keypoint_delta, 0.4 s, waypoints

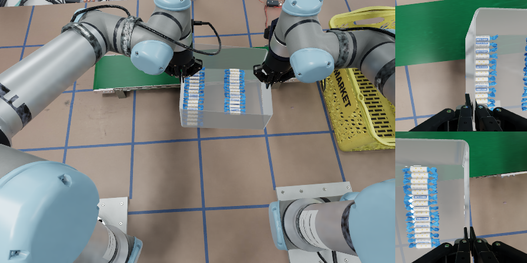R 221 720 468, 0 100 0, 100 0 -5, 4. L -55 705 481, 0 100 0, 100 0 -4, 4. Camera 897, -1 92 39, 100 1 0

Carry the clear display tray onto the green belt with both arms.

R498498536504501501495501502 L498500536495501500504501499
